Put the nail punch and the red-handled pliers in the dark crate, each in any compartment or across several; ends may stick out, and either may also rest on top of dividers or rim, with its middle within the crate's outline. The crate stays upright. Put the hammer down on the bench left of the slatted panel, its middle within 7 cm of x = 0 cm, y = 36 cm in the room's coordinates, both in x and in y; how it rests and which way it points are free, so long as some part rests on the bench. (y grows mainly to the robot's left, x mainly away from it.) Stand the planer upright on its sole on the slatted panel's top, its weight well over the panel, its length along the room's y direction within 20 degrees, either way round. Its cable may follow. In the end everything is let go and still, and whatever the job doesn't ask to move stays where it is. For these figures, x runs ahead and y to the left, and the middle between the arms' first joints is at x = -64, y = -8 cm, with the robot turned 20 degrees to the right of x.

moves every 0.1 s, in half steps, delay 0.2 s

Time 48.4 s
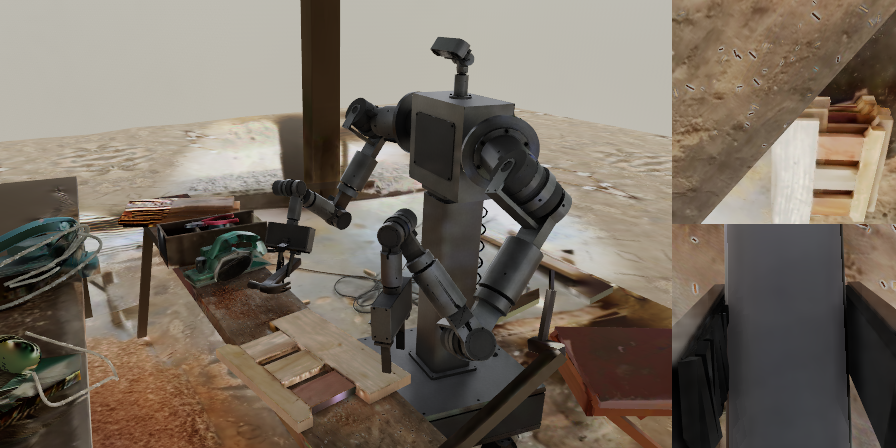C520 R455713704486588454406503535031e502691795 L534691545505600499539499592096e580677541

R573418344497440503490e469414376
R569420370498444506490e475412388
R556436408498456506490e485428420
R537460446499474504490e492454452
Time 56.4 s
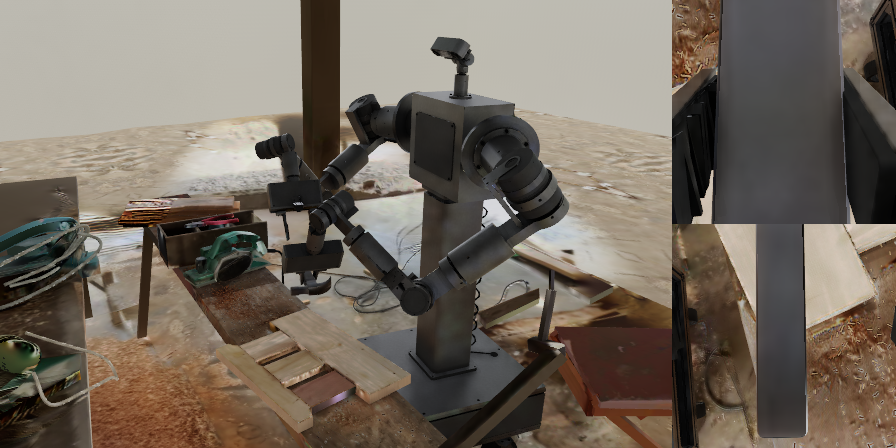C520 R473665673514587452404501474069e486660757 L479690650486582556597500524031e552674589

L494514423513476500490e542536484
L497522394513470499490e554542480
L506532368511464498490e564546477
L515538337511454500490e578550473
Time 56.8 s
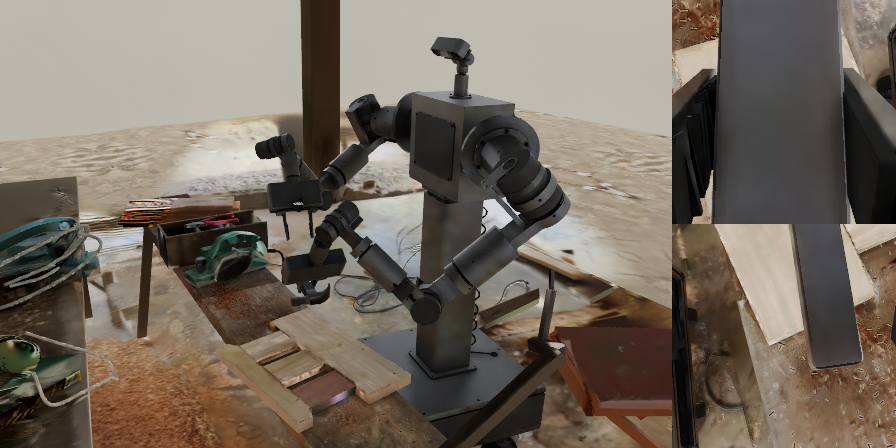C520 R473665673514587452404501474069e486660757 L477692640478578558593499536031e558679586

L529548317510450497490e586548474
L552556297506446496490e591544474
L574558284502444494490e596540476
L598558280498444493490e596534476
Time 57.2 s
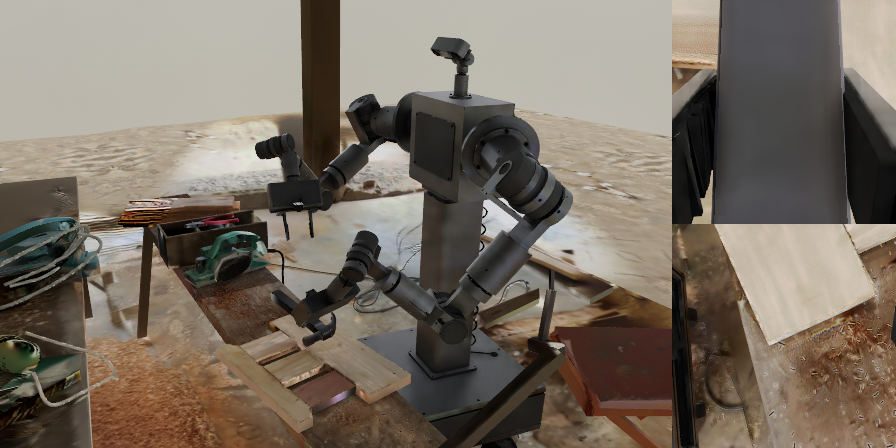C520 R473665673514587452404500474069e486660757 L482701599457574553573493568031e577690580

L618552286494444493490e596528478
L634544300493446491490e591522480
L638532317490450492490e582514481
L630522350490458492490e569510485
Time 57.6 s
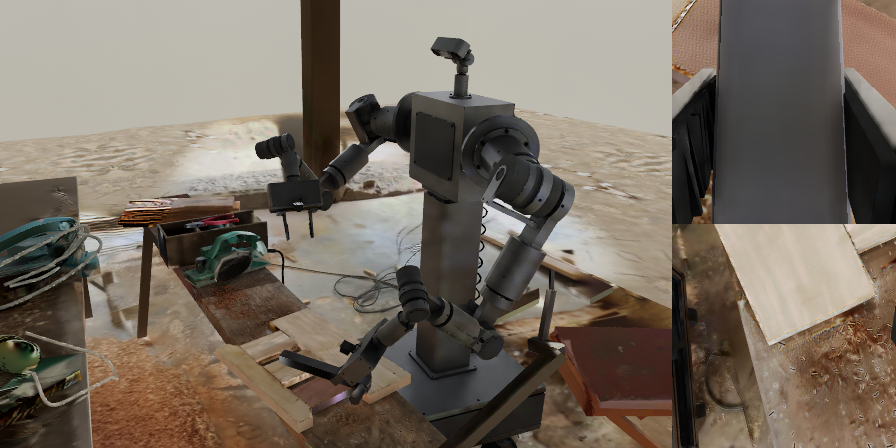C520 R473665673514587452404501474069e486660757 L501711557444576532542493591031e595697576

L617514381490466492490e555506489
L590506412491474495490e542502490
L552502453497486497490e524500494
L519500484e506500496
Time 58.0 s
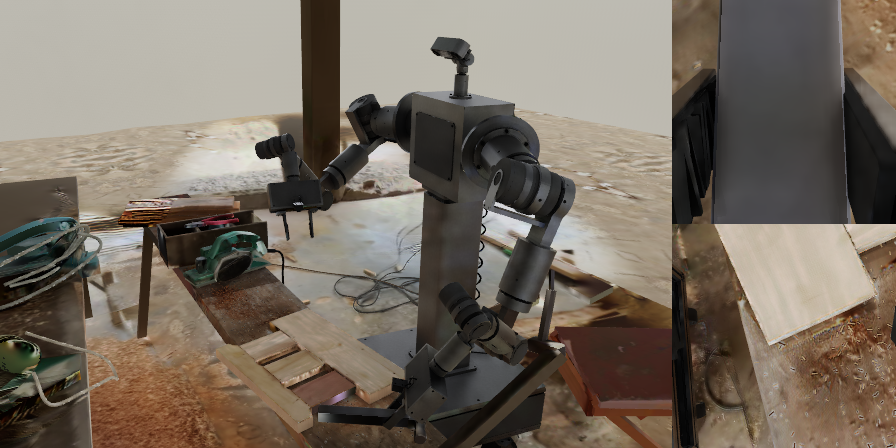C520 R473665673514587452404500474069e486660757 L531717521442581505507499600031e611699573

hold
hold
hold
hold
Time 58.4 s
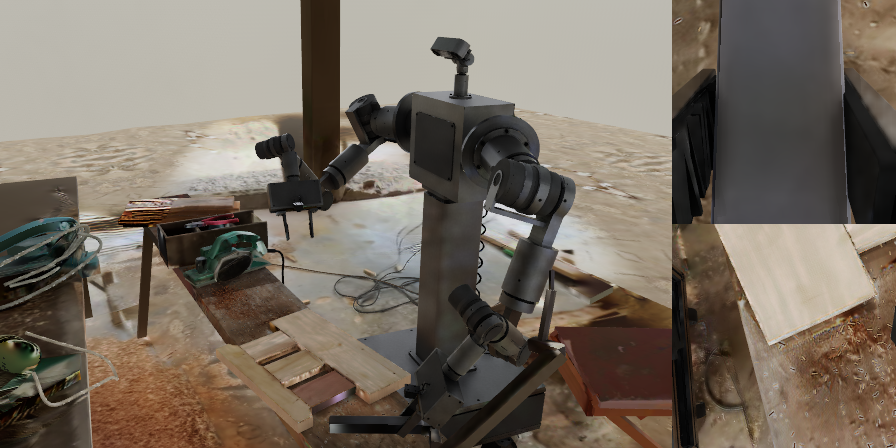C520 R473665673514587452404500474069e486660757 L536717516443582502503499600031e613699572

L500510500
L500520500
L499522502
L499518502
L500516500
L500516500
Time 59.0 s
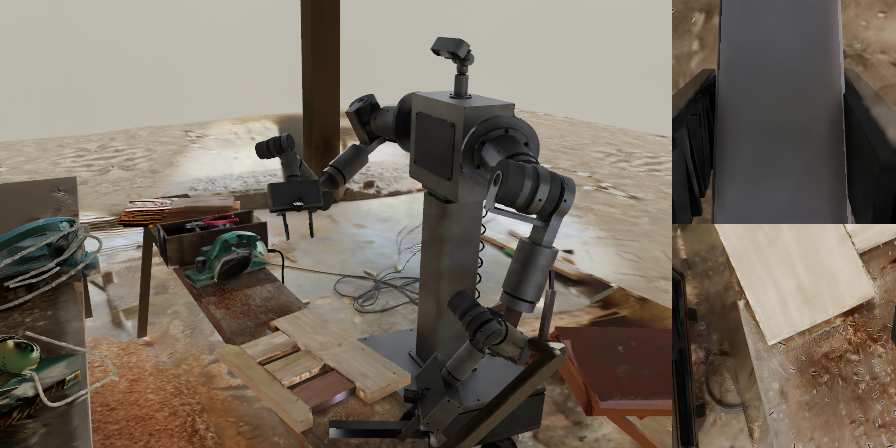C520 R473665673514587452404500474069e486660757 L536720516443582502503500600031e614700574

L502512501
L502510501
L500512500
L500510500
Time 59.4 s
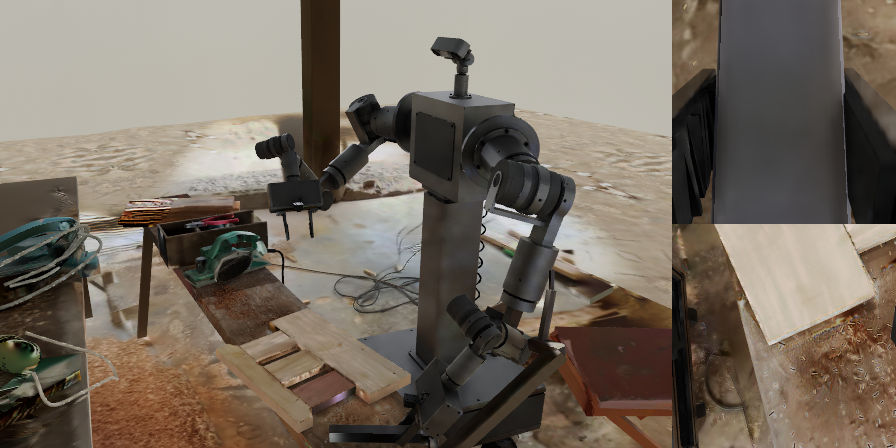C520 R473665673514587452404500474069e486660757 L536723516443582502503500600031e615700575

L500508500
L500508500
L501508503
L501508503
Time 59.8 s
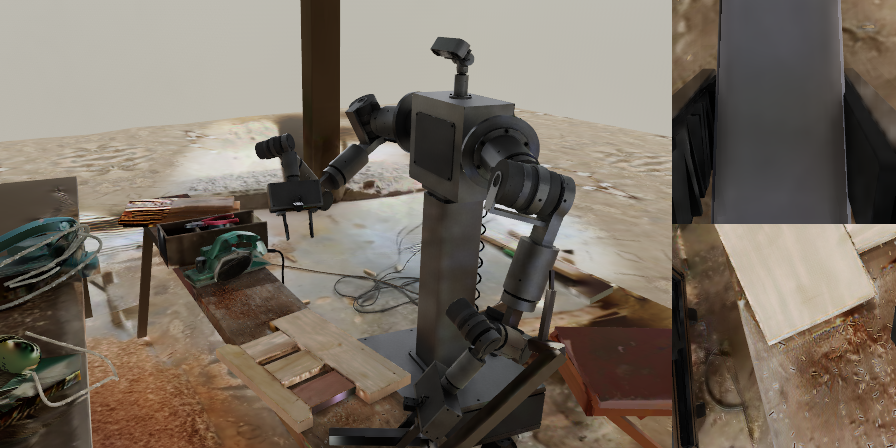C520 R473665673514587452404500474069e486660757 L536725516443582502503499600031e616700576

L500508500e511500498
L500506500e512500496
L502506501
L500504500
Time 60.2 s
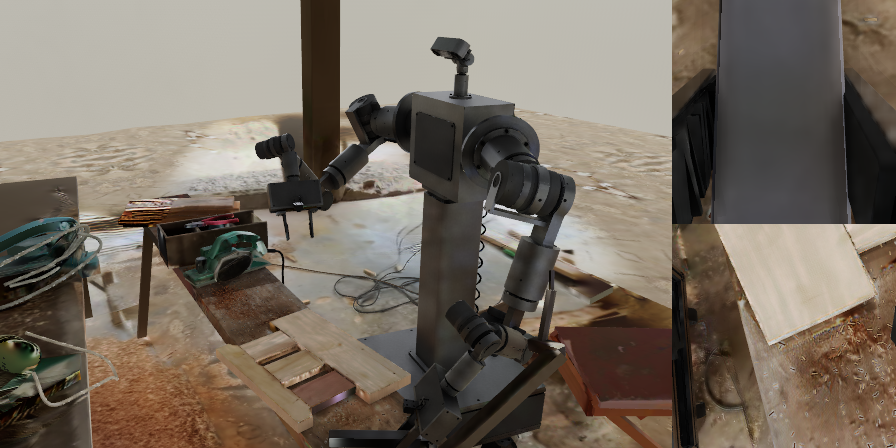C520 R473665673514587452404500474069e486660757 L536727517443582502503500600031e617700576

L500504500
L500506500
L500506500
L500504500
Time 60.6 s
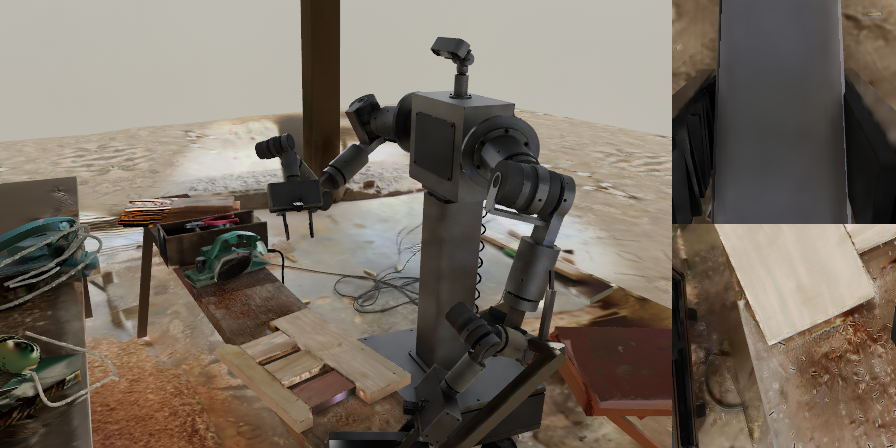C520 R473665673514587452404500474069e486660757 L536727516443582502503500600031e618700576

L500504500
L500506500
L500506500
L502504501
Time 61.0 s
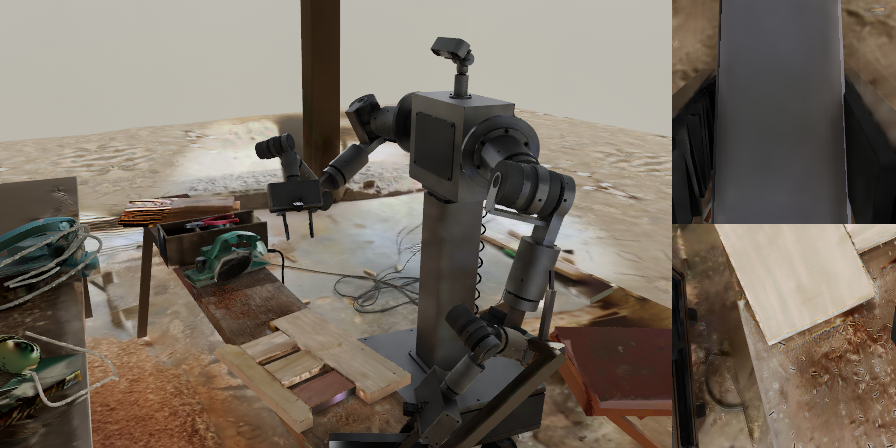C520 R473665673514587452404500474069e486660757 L536729516443582502503499600031e618700576

hold
hold
hold
hold
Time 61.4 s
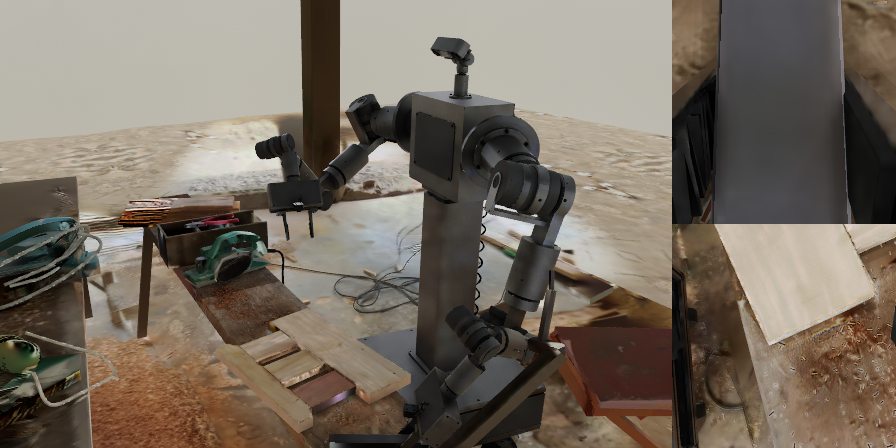C520 R473665673514587452404500474069e486660757 L536729517443582502503499600031e618700577

L500500500500502500516
L500500500500502500516
L500500500498500499509
hold
hold
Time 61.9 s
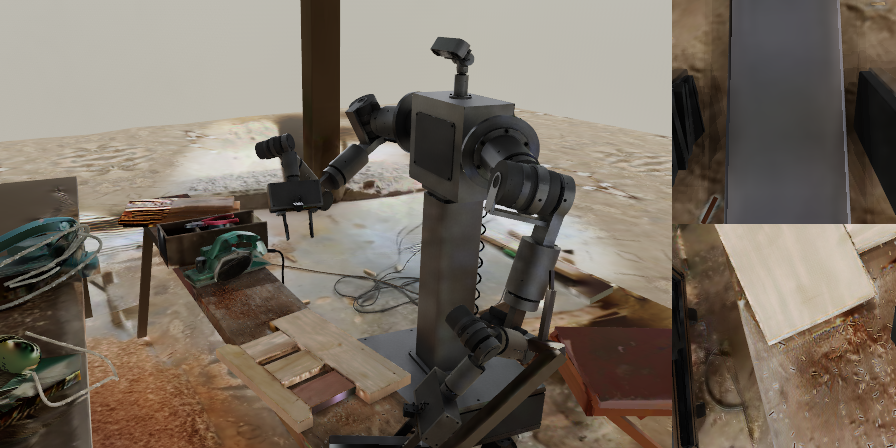C520 R473665673514587452404500474069e486660757 L536729516443582502504500600048e619700576

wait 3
L500482500
L500464500
L479438499
L462416499
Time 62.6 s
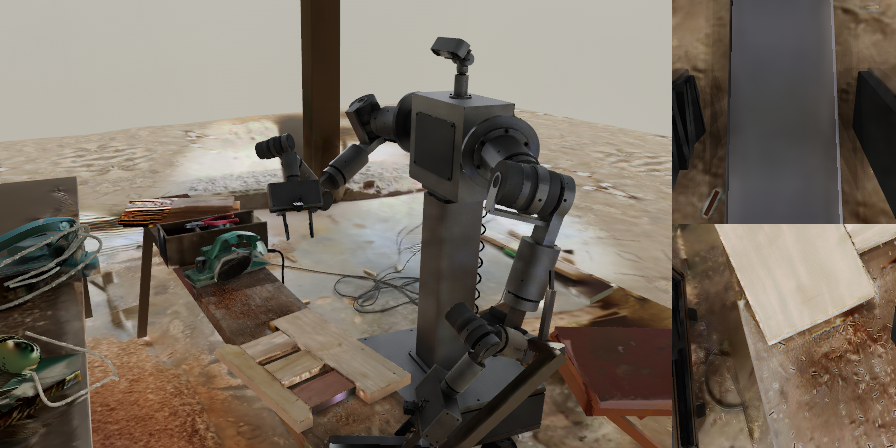C520 R473665673514587452404500474069e486660757 L536727517443582502504500600047e617700575

L447416500
L438420500
L462454499
L491490497
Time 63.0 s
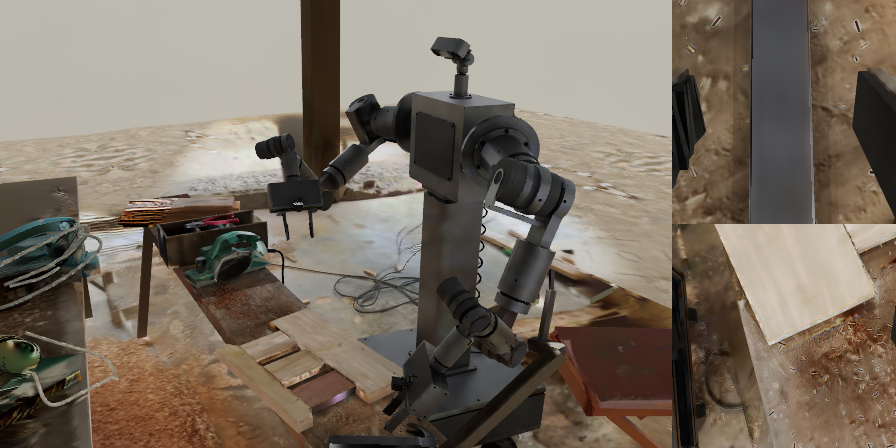C520 R473665673514587452404500474069e486660757 L529713517443582502504500600047e608698568

hold
hold
R478508509498508499500e498510512
R420530538492532493500e494538545
R352558590487560489500e493572587
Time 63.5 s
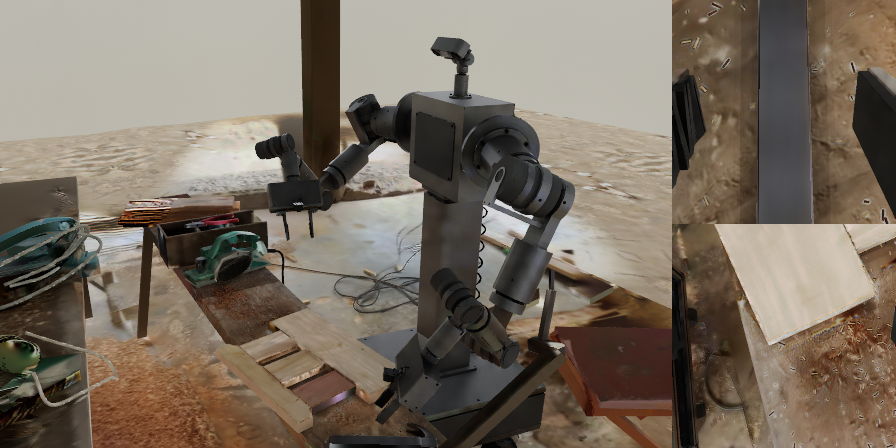C520 R472666673513586451403500475069e486661759 L524707517443582502504500600047e603697565

R295580657487582489500e497590625
R273590721488596493500e504592651
R279584774492598504500e511584666
R380546673500554504500e508544599
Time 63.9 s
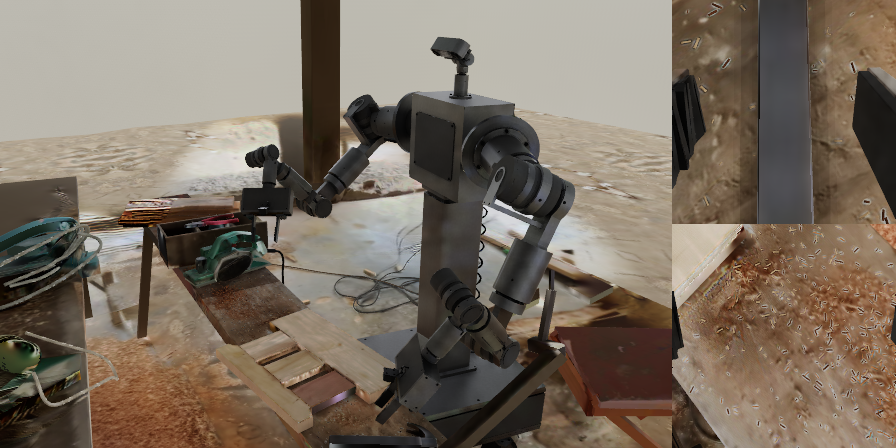C520 R436678699490581442403507525069e485675777 L524707517443582502504500600047e603697565

R412526662502544507500e509528584
R389518715501560513500e515532608
R428512665503542510500e513520581
R478504560501514503500e506506530
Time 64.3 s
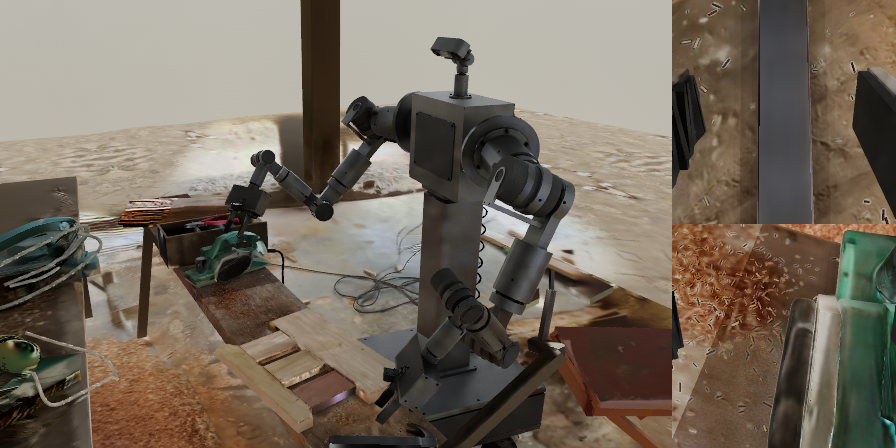C520 R405688744459578453427503568069e487686801 L524707517443582502504500600047e603697565

R498502510
hold
hold
hold
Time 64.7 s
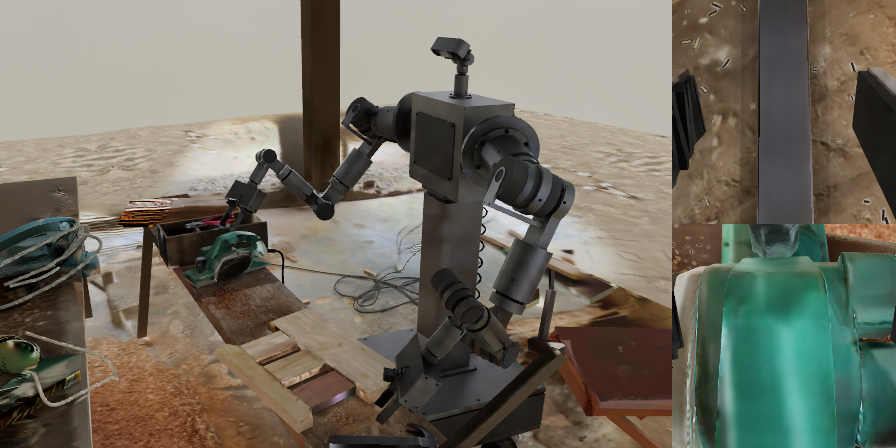C520 R399689758451577459436500577069e488688810 L524707517443582502504500600047e603697565

R497508497
R494516493
R495522492
R495524492
R495526492
R496522492
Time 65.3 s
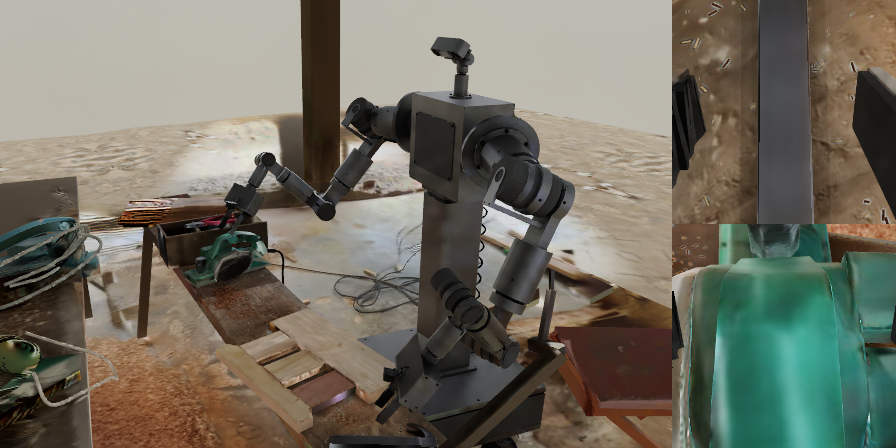C520 R397692757451577459436500577069e489689810 L524707517443582502504500600047e603697565

R498520495
R497518497
R499516497
R500516496
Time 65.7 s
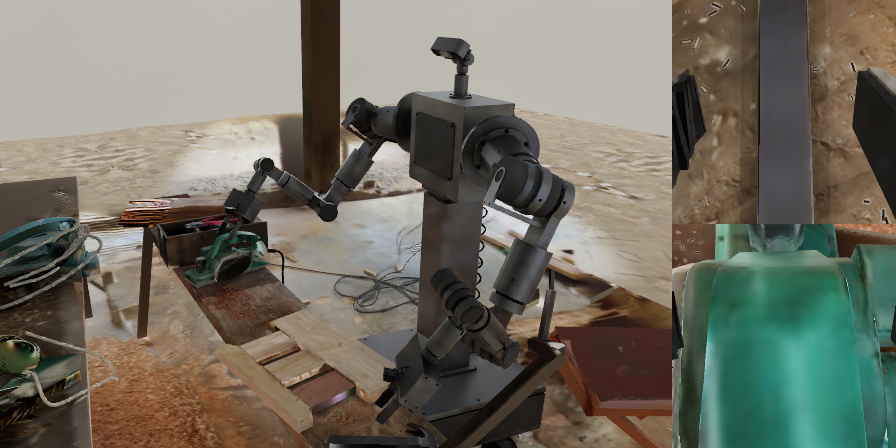C520 R396697755451577459436500577069e491690810 L524707517443582502504500600047e603697565

R500514496
R499512497
R498510499
R500508500
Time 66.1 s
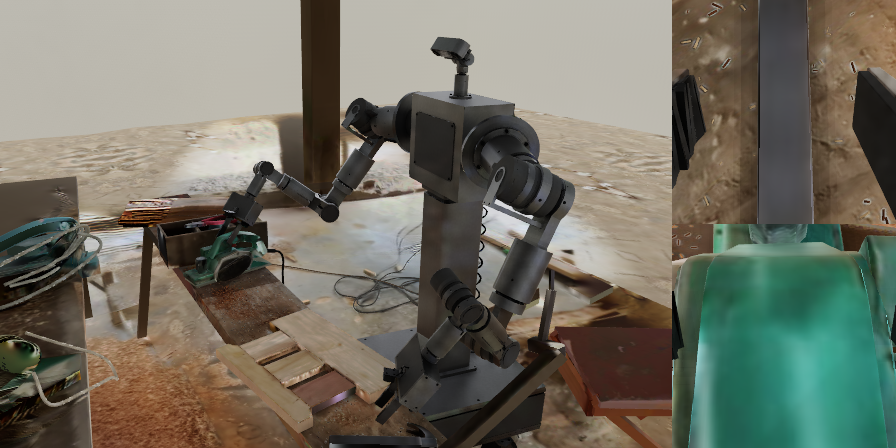C520 R396700755451577459436500577069e492690810 L524707517443582502504500600047e603697565

R500508500
R500510500
R502508501
R503506499
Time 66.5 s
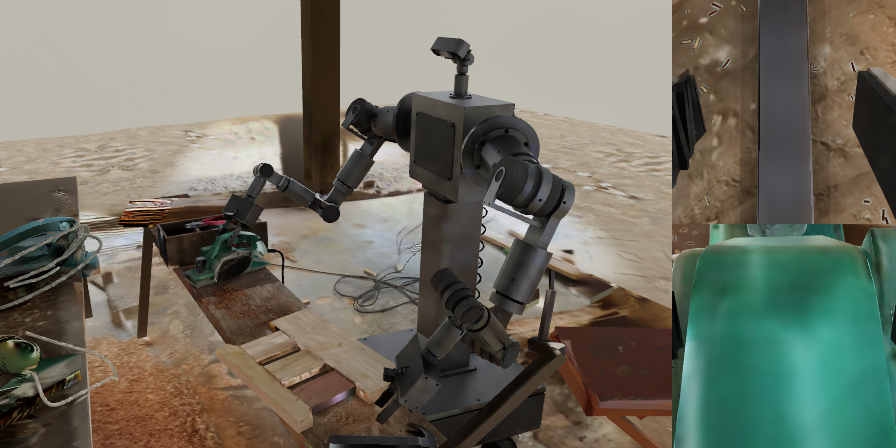C520 R396701754451577459436500577069e493691811 L524707517443582502504500600047e603697565

R501506498
R500506500
R500506500
R500506500
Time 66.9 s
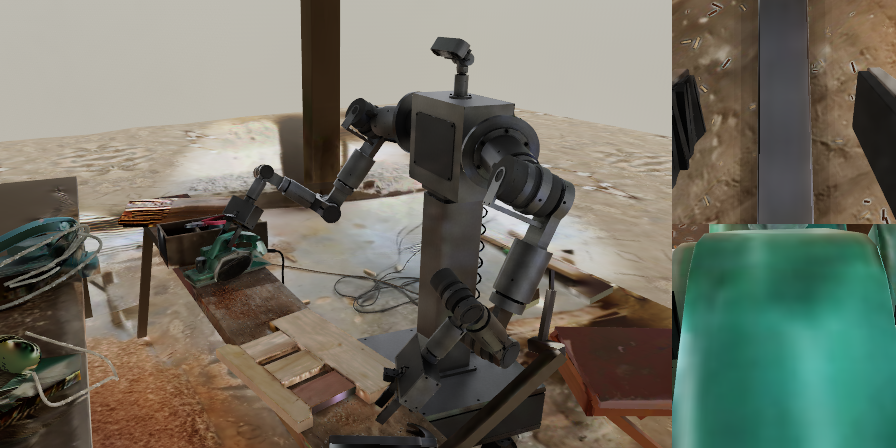C520 R396703754451577459436500577069e494691811 L524707517443582502504500600047e603697565

R500506500
R500504500
R500504500
R500506500
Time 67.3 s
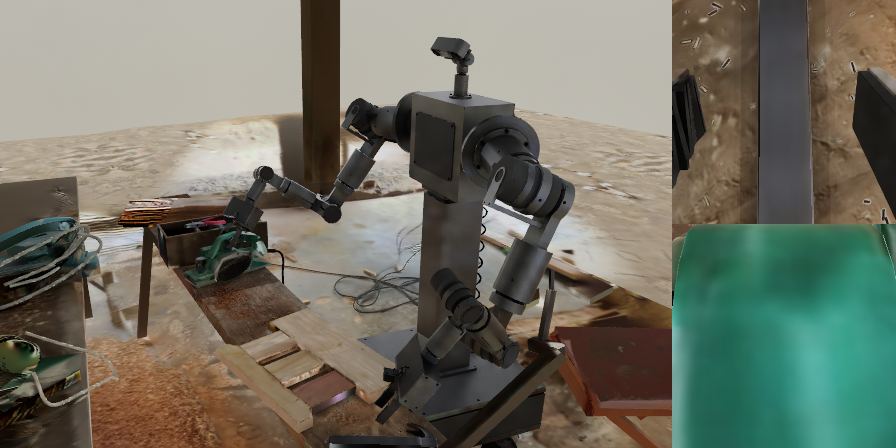C520 R396704754451577459436500577069e495691811 L524707517443582502504500600047e603697565

R502506501
R502504501
R500504500
R500504500
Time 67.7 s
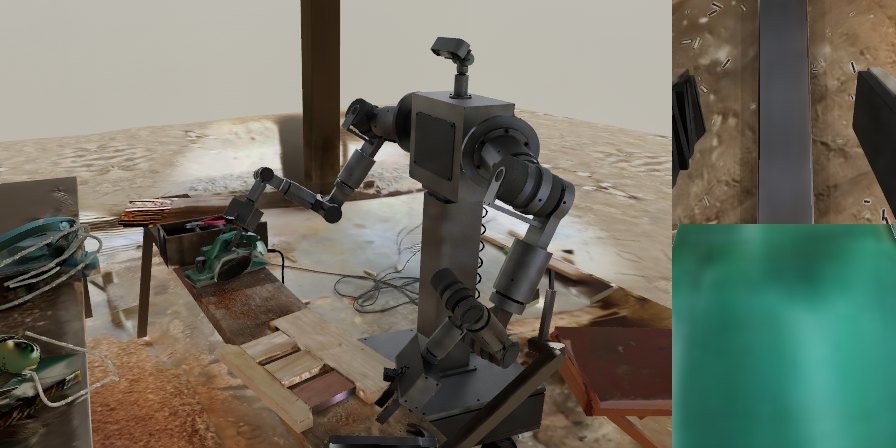C520 R396705754451577459436500577069e495692811 L524707517443582502504500600047e603697565

R500504500
hold
hold
hold
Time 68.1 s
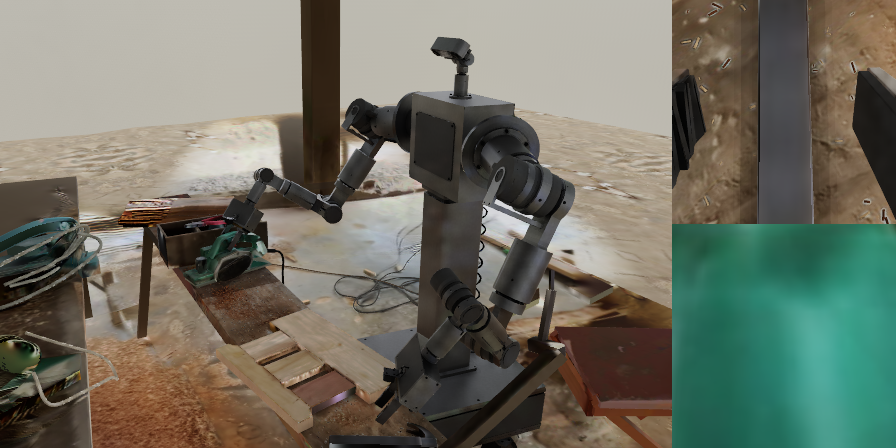C520 R396706754451577459436500577069e495692812 L524707517443582502504500600047e603697565

hold
R500500500499502502460
R500500500499502502460
R503500499500500500460
R500500500500500500460
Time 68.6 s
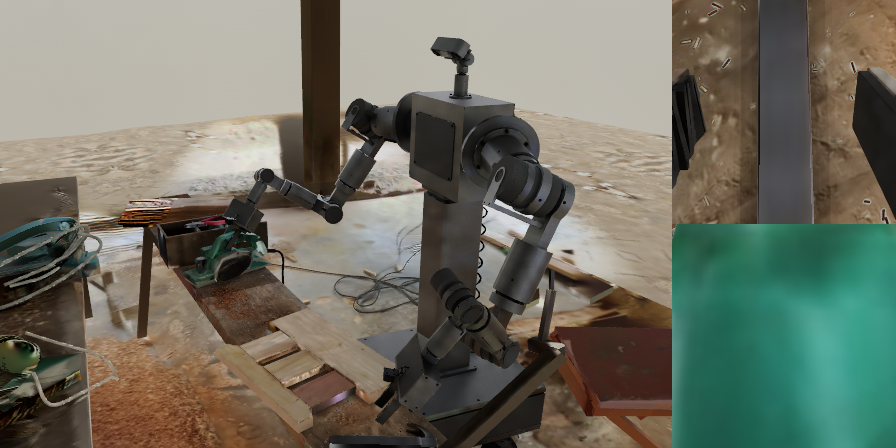C520 R396706754450577459436500577043e496692812 L524707517443582502504500600047e603697565

R499500502500500500460
R499500502500500500460
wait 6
R500492500
R500486500
R498476499
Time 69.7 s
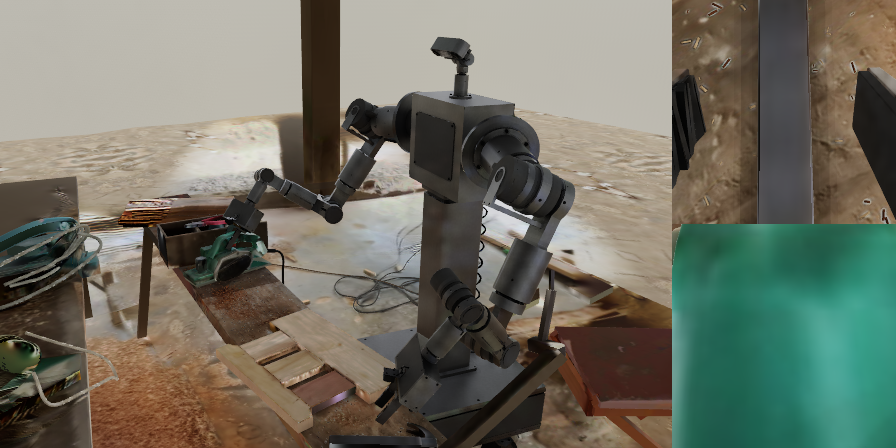C520 R396706754451577459436500577042e496692812 L524707517443582502504500600047e603697565

R496466499
R498458495
R500454494
R503452491499498502490
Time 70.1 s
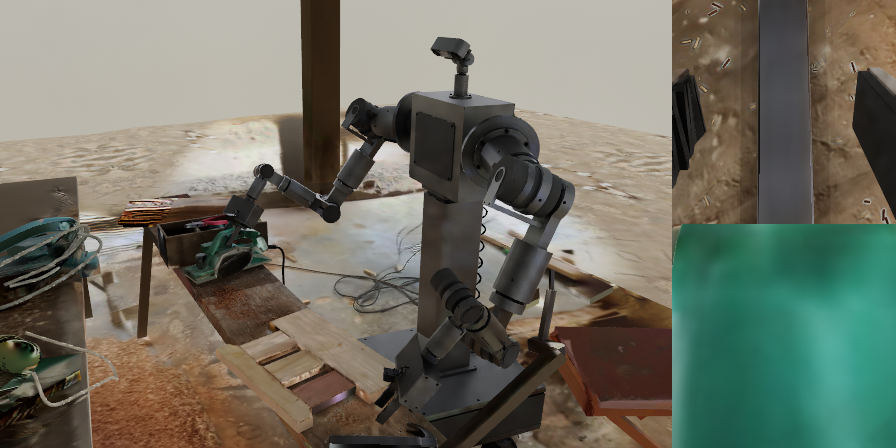C520 R397701754452578460436500577042e493691810 L524707517443582502504500600047e603697565

R507454488499496502490
R509456482499494502490
R510456478499494502490
R513460477499494502490
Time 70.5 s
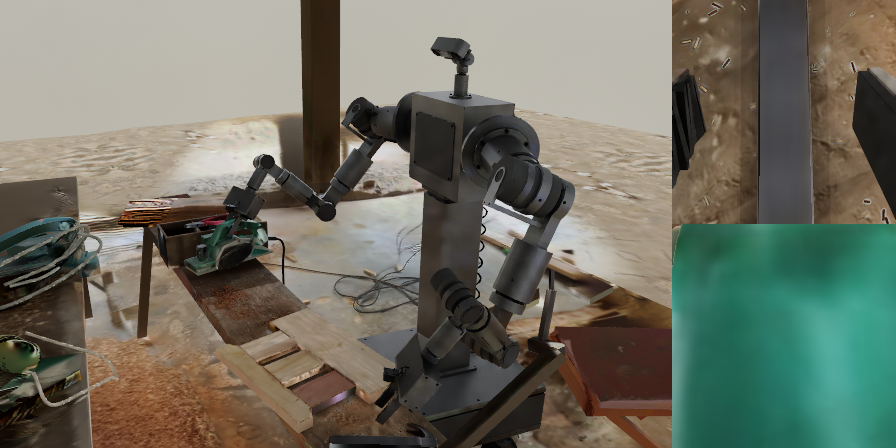C520 R398693753452578459435500576042e489688808 L524707517443582502504500600047e603697565

R513464475499492502490
R510474480500494500490
R507480486500496500490
R503488491
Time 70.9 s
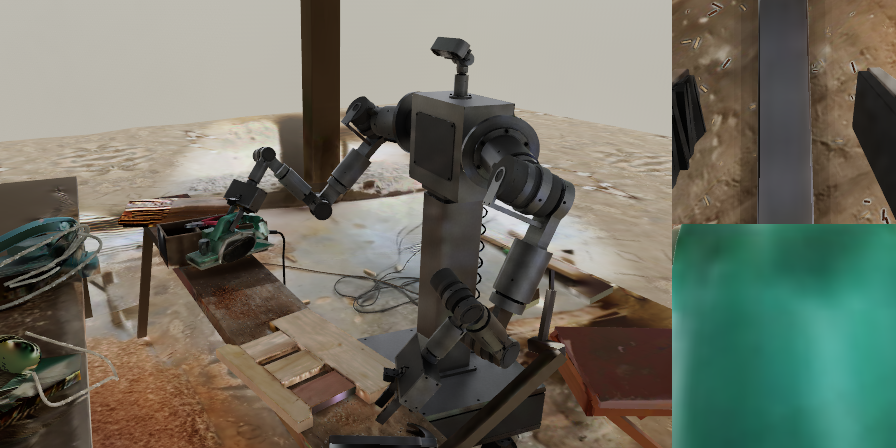C520 R401685748454578457431500572042e485686804 L524707517443582502504500600047e603697565

R500496496
hold
hold
hold
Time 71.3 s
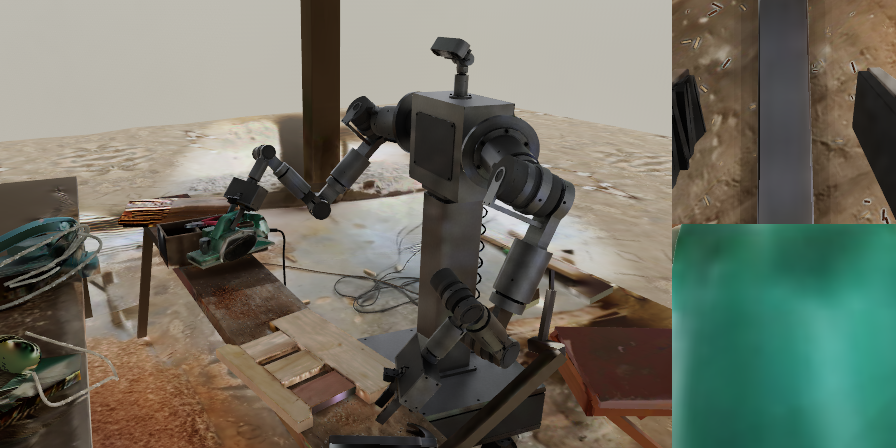C520 R402683746455578456429500571042e484685803 L524707517443582502504500600047e603697565

hold
hold
hold
hold
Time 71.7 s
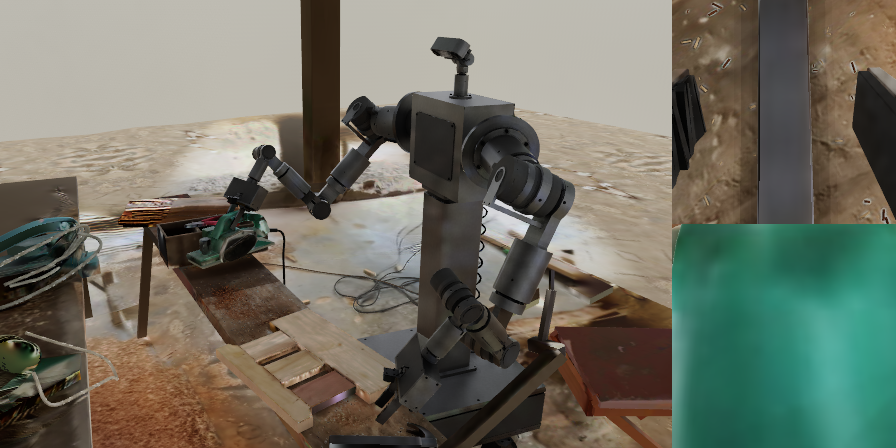C520 R402683746455578456429500571042e484685803 L524707517443582502504500600047e603697565

hold
R502496494497498501490
R506496489
R511498483499496502490
R513498477500492500490
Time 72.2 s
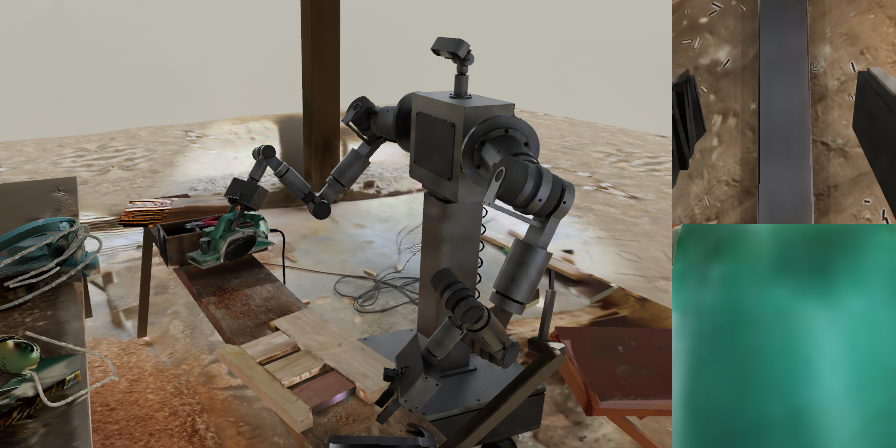C520 R403683746456578455429500570042e484685803 L524707517443582502504500600047e603697565

R515498476500492500490
R510496480499494502490
R510498480499494502490
R513498477499492502490
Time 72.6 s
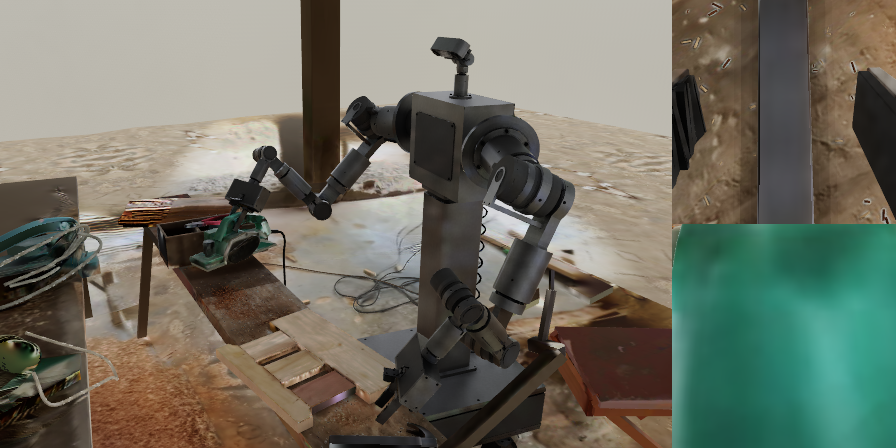C520 R406683741458578453425500567042e485685801 L524707517443582502504500600047e603697565

R515496476500492500490
R511496481500494500490
R511498481497494501490
R513498477497492501490
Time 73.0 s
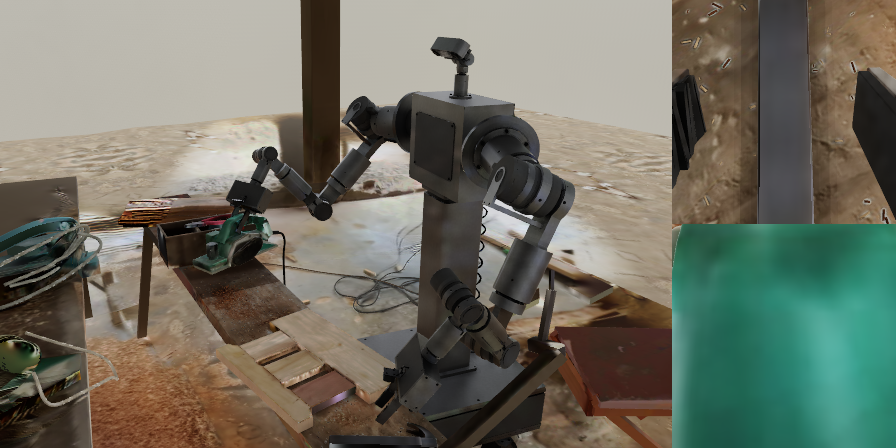C520 R408683737460578451422500563042e485685800 L524707517443582502504500600047e603697565

R515498476500492500490
R511496481
R510496480499494502490
R513498477499492502490
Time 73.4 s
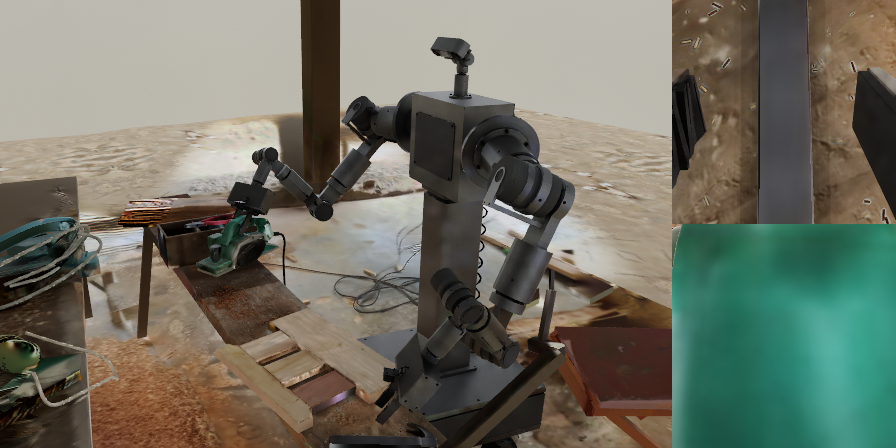C520 R411683733463578449419500559042e486685798 L524707517443582502504500600047e603697565

R515498476500492500490
R511498481500494500490
R511496481499494502490
R513496475497492501490
